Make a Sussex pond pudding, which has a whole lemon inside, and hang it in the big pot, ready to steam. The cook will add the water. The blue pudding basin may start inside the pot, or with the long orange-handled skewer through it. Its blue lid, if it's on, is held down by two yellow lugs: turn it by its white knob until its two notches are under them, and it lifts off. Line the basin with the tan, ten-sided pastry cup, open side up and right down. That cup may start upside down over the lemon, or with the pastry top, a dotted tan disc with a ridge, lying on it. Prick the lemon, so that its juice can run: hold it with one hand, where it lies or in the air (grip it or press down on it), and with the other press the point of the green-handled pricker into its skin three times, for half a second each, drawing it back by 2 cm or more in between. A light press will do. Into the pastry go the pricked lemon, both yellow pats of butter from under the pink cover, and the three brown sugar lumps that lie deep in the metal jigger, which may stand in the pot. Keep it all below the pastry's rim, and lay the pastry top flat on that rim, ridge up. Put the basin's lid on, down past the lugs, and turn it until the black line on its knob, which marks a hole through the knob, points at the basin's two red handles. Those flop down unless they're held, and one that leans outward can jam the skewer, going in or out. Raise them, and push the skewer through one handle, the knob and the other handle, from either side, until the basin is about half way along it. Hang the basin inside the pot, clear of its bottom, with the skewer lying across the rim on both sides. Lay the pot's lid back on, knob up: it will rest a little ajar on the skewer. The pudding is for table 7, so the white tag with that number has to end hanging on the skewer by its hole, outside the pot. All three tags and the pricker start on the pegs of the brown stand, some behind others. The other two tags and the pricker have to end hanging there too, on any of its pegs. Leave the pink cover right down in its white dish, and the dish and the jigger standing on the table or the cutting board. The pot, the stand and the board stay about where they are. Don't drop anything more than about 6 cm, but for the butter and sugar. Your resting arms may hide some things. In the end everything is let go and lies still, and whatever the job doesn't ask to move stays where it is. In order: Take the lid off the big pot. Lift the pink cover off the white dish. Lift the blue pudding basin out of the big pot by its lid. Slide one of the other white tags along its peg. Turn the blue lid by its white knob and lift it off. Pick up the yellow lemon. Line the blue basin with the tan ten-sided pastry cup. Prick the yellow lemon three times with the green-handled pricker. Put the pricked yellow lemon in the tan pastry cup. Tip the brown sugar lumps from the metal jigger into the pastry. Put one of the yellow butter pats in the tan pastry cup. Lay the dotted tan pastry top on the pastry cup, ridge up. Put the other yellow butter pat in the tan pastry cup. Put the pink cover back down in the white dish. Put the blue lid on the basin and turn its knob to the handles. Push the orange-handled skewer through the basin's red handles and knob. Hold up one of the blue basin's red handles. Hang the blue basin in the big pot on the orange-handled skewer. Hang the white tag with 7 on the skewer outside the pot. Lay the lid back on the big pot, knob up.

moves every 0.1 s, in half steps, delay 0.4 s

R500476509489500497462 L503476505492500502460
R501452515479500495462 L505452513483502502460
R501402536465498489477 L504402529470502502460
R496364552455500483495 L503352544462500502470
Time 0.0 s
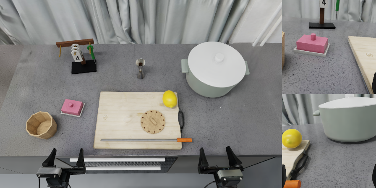C561 R570692297492507599599510507100 L429696299504514599600497497100

R497396542468500485500 L501380536476500501483
R500444522484500490500 L502430521488502499495
R503482505495500494500 L502472508
R503486501 L503480505
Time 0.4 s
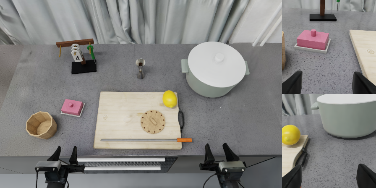C561 R570684300493523597600509505063 L429691301503528596600499497048

R503480501 L501474506
R502478504 L501472506
R502482504 L500476504
R501490502 L499486503
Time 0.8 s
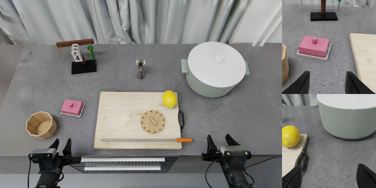C561 R569677304494535593600506504063 L429682304502537593600499498037

R502496499 L498494501
hold
hold
hold
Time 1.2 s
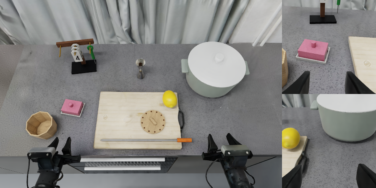C561 R570674304494534594600505504063 L429679304503536593600498498037

R504464538483498498500 L502464535482502505500
R508430575465496493500 L506428567463504508500
R515422614461496495500 L495434598450506513500
R516438629466498500500 L485464609442508514500
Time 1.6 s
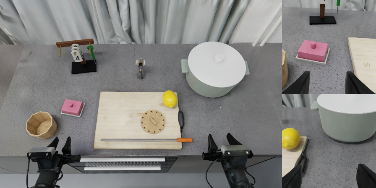C561 R570674304494534594600504505063 L429679304503536593600498498037

R526462640472504503500 L473522613435512514500
R533474645478510505500 L466558612431514511500
R539474644479514504500 L461580597436516507500
R543470642482516505500 L460584579442516501500
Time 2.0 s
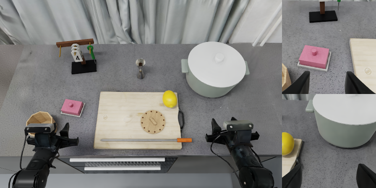C561 R572662321496552586600499506063 L428668320501558582600504496037

R542468627484516504500 L469566552456516498500
R538464611487514505500 L477550534464514496500
R530462584490512503500 L489526510477510494500
R524458560495510503500 L500506496486508494500
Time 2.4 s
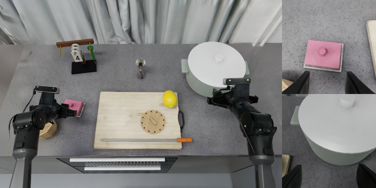C561 R578661349500564577600499501063 L421682341502585553599507486037

R517458527497508504500 L506488481492504493500
R512454505501506502500 L511476474497502495500
R506452486504504503500 L514472470499502494500
R503450476505504502500 L513472468
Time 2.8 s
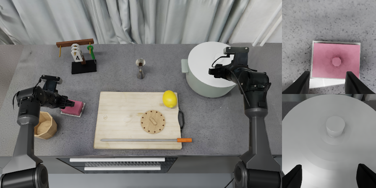C561 R584661371504572570600499495063 L416693349504593537598504480037

R502448470508504503500 L513472468
R501448468508502503500 L513472468
R501448468508502503500 L513474473
R500448466510502502500 L508480480
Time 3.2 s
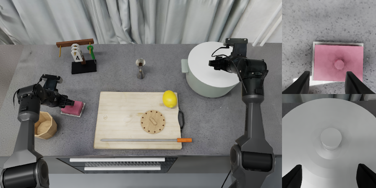C561 R585662376505574567600499493063 L415694350505593536598503480037

R498450470510502502500 L505492488
R495462478507500501500 L502502495
R496484488 L501504497
L499504498
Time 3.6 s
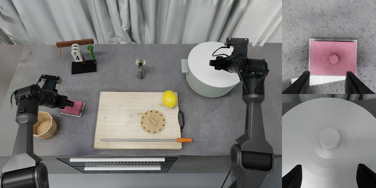C561 R586660375506574567600500492063 L417690347507593537598501479037

hold
hold
hold
hold
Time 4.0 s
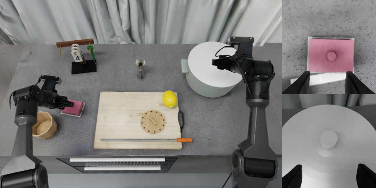C561 R585655372506571570600500492063 L417690346507593536598501479037

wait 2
R502516521 L509524509
R503532541 L516548518
R505548561503500501500 L517562527
R505556574 L518568534500500500500
R504550572506500499500 L513560529
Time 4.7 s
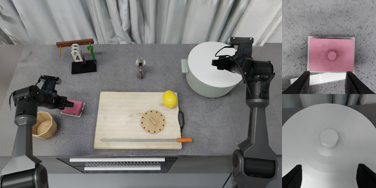C561 R585656372505572570600500492063 L417691346507593536598500479037

R503542566506500499500 L509548527
R500526552506500499500 L507540521
R499516541508500498500 L507536521
R497504529508500498500 L506524515
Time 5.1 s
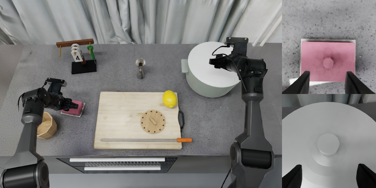C561 R587666381505573569600500492063 L419701349508593535598500478037

R495498521508498498500 L506514511
R493496513506498499500 L505506509
R494494510 L504504507
R492496506 L504504507
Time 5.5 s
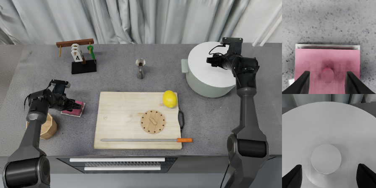C561 R588672387505572569600501491063 L420706351508593535598500478037

R492500506 L504504507
R494500505 L503502505
R493498504 L502500504
R491498505
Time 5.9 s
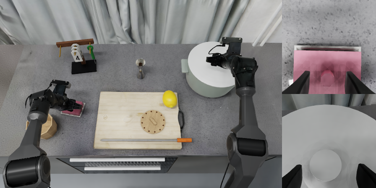C561 R588673389506571570600501491063 L420707351508593535598500478037

R491496505
R493490504
R493488504
R493488504
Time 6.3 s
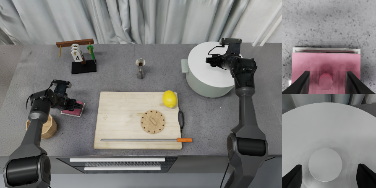C561 R588675389506572569600501491063 L421707352508593535598500478037

R493488504
R493488504
R492488502
R494490501
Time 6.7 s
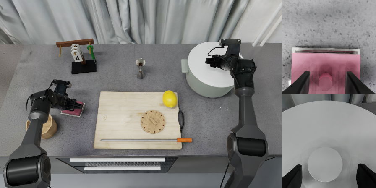C561 R588676389506572569600501491063 L421707352508593535598500478037

R496492500
R497494499
R497496499
hold
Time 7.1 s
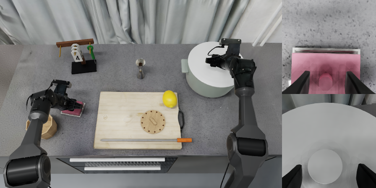C561 R588675390506571570600501491063 L421707352508593535598500478037

hold
hold
hold
R503500501500500500460 L500500500500500500472
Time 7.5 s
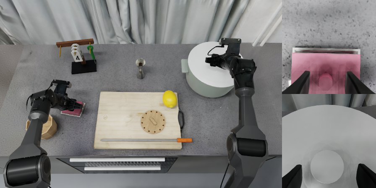C561 R587674390505570571600501491063 L421707352508593535598500478037

R503500501500500500460 L500500500500500500472
R500500500500500500475 L500500500500500500486
R500500500499500498487
R500500500499500498487
R502500499500500500487
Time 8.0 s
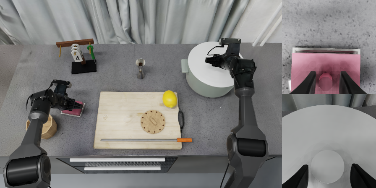C561 R587674390505570571600501491043 L421707352508593536598500478019

R503500501 L500500500500500500505
hold
R500492500 L491480500500496500500
R500482500 L483458502500492500500
R499474498 L455450505500480500500
R499466494 L429454506500466500500
R502458487 L392474509500448500500
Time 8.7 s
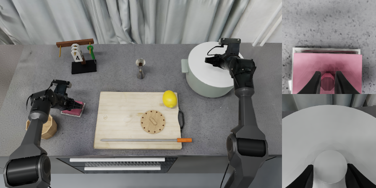C561 R587674390505570571600501492037 L421707352508593536598500479014

R506450481504502498490 L369492512497436499500
R526448468506508499490 L370504514497438499500
R548442457511514499490 L379510511500442500500
R582446437512524498490 L409512507500458500500
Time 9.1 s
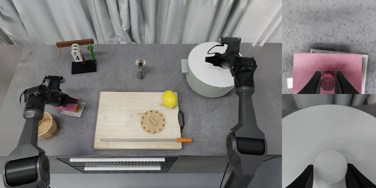C561 R587673389505572569600501492037 L414700354503593537600500491014

R611454424514532497490 L433512506501470502500
R631464414514536497490 L458512506504482503500
R639470412514538497490 L473512505505490504500
R641474411513540495490 L483514502505496504500
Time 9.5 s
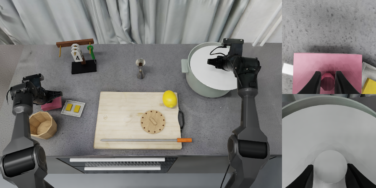C561 R589672383506575566599501489037 L394703356492594534597499525014

R641480408512540496490 L487518498
R641482408511540494490 L488512495
R641478408511538494490 L488502495
R634480414512536494490 L489502492
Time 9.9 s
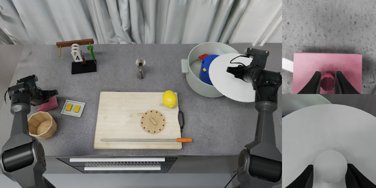C561 R608670368519574564596501471037 L389706358489593534594499534014

R626488418511534494490 L491502491
R604520439511528494490 L491502491
R582546455511522494490 L492502493
R555580480511514494490 L495502494
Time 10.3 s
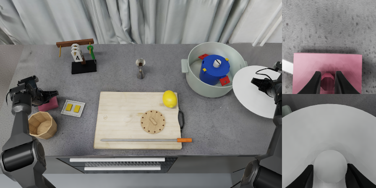C561 R633671348534574557586500448037 L389708358489593535594499534014

R536602495511508494490 L496502493
R524598508511504494490 L497502495
R520592512511502494490 L497502495
R521568514511502494490 L498502496
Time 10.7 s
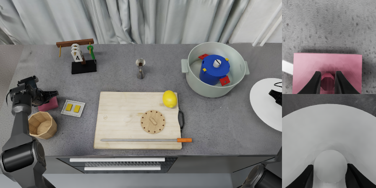C561 R646679338542574553578500438037 L389708358488593536594499534014

R520550512511504494490
R522532511511504494490
R522522511510504493490
R519518510508504494490
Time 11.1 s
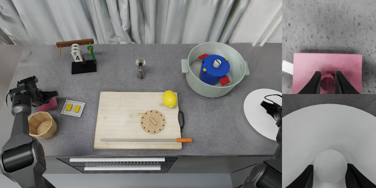C561 R646700337542574553578500438037 L388708358487593536594499535014

R518516509509504495490
R515508508507504496490
R513504507505502497490
R512502505
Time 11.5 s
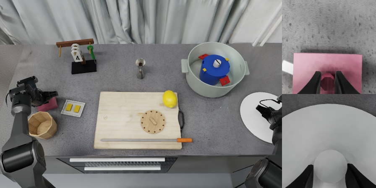C561 R647707337543573554578501437037 L388708358487593535594499535014

R512502505
R513502502
R513502502
R513502502
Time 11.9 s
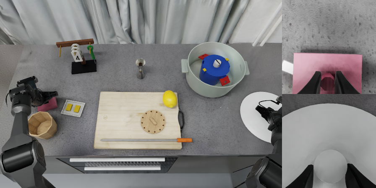C561 R647708338543572555578501437037 L388708358487593535594500534014

R510502502
R506502499
hold
hold
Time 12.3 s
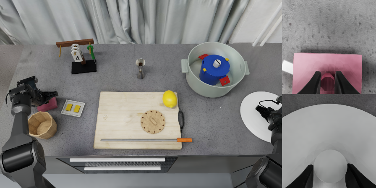C561 R648708339544571556578501437037 L388708358487593535594500534014

hold
hold
R500502500500500500520 L502500499500500500537
R500502500500500500520 L502500499498500501537
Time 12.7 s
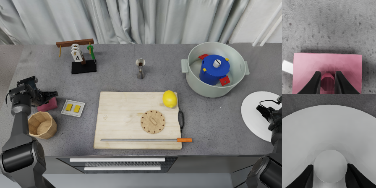C561 R649708339545570556577501437037 L388708358487593535594500534014

R497502499498500501514 L500496504501500502524
R495506498 L497492511505500502506
R493508499 L496492509
R492508497 L497492508
R493508499 L497492508
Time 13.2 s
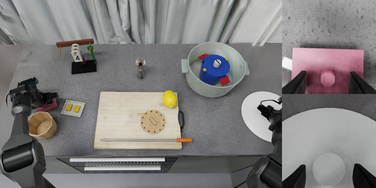C561 R650707339546569556577501436055 L388709356488594533594500534047

R482484496 L506466511508502503500
R472458494498496501500 L514440513511502503500
R448440478500494500500 L533414524523506506500
R426430462502492499500 L554398530536508508500
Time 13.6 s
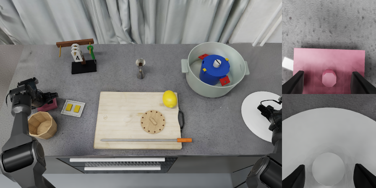C561 R650707339546569556577501436056 L388709356488594533594500534050

R397444441502490499500 L580410544554512512500
R377464429500490500500 L595432556566514515500
R364474434498486501500 L606454564581520512500
R359476443498484501500 L610460571588526508500
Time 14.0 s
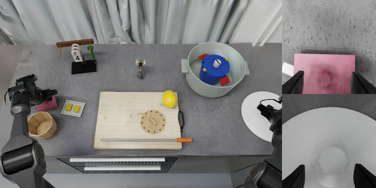C561 R645701336544570556578501437056 L390702359486591539594500533050

R358472470498480501500 L605452571591522511500
R362468495500478500500 L600438570590514516500
R376464535500476500500 L587430563582504518500
R389462565499476498500 L577434557573498523500
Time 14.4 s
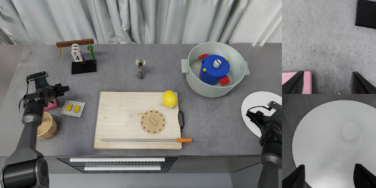C561 R622690325541568561583501444056 L408694368488568573598495521050

R410458599499478498500 L553448540555496519500
R423466621498480496500 L534458525541496514500
R442478639495484496500 L514464513529498508500
R453484648495488494500 L506468508521498505500
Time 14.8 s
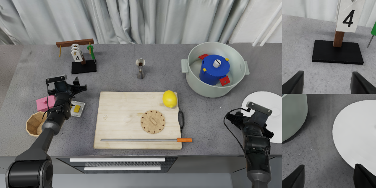C561 R599681328531565569590503456056 L425689379491532594599496511050

R466490642496490493500 L502472504515498503500
R472492632497492495500 L504474503513500502500
R480494605497492495500 L503474501513500502500
R484492585497494495500 L501474502511498503500
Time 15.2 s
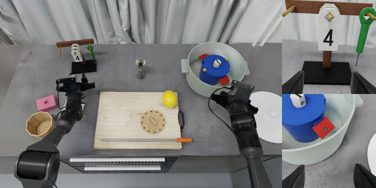C561 R587673351524564573594504467056 L428687382489519597599500512050

R487494557497494495500 L501478502511500503500
R492494536500496496500 L503484501505500502500
R495494516 L500490500
R498494505 L500496500
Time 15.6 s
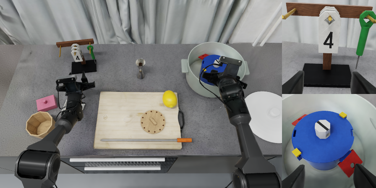C561 R583672371522564573595503470056 L429686382488517598599500512050

R498494501 L500496500
R497492499
R497494499
R499494498
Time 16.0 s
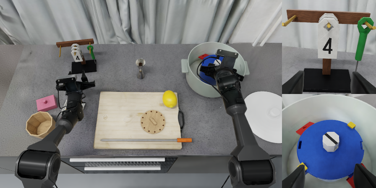C561 R582672375521565573596502470056 L429684383488515598599500512050

R501494497
R502494499
R502494499
R502494499
R502496499
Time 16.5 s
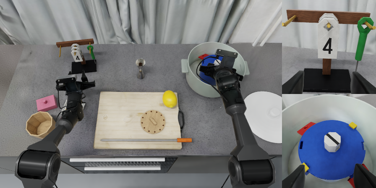C561 R582672376521565573596502471056 L429684383488515598599500512050

hold
hold
R511508517500500500494 L495502521504500500500
R521520536500500500494 L490508541507500501500
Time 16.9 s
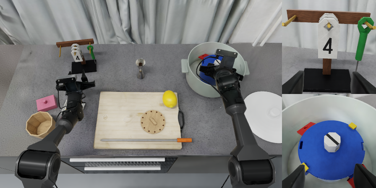C561 R582672376521564573596501471056 L429684383488515598599500512050

R524532555 L486514564509500500500
R529544564 L485522575510500502500
R524542560 L484520574510500502500
R520534551 L484514569510500502500
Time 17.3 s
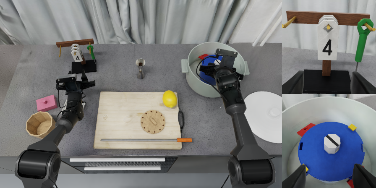C561 R582672377522564574596500472053 L429684384488513598599500512050

R515522537 L485504558507500501500
R510514528 L487498549506500499500
R507508519505500504500 L488494538
R506504512505500504500 L489494531
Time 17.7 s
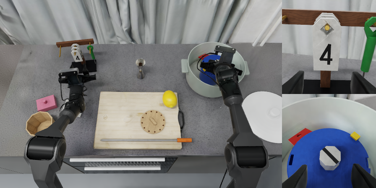C561 R586680386522565572596498472051 L427689397489510599599501511050

R505502509505500504500 L490496519
R505500506505500504500 L491496509
R505502504505500504500 L490494503
R504504503 L492494502
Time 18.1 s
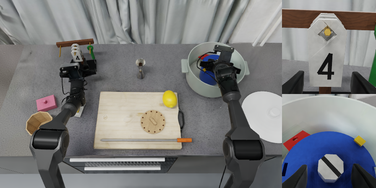C561 R587683390522566572596498473051 L427689405489507599599500511050

R503504501 L492492502
R504504500 L491492500
R504502500 L493494499
R504500500 L497496499
